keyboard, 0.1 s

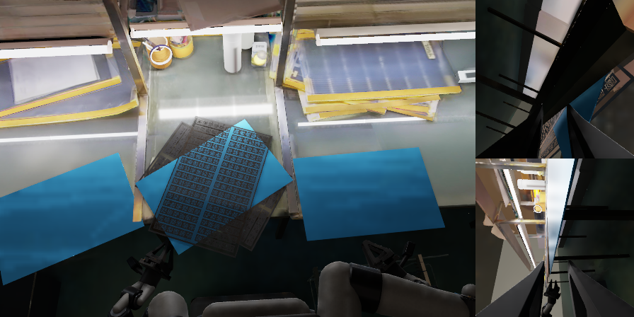R 393 1220 284, -61 9 79, 9 99 -5, 27. L -227 1266 292, 40 10 91, -36 -90 26, 27. Camera 1224, 0 90 43, 100 0 0

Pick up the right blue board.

R> d17 w16 i1 e2 j2
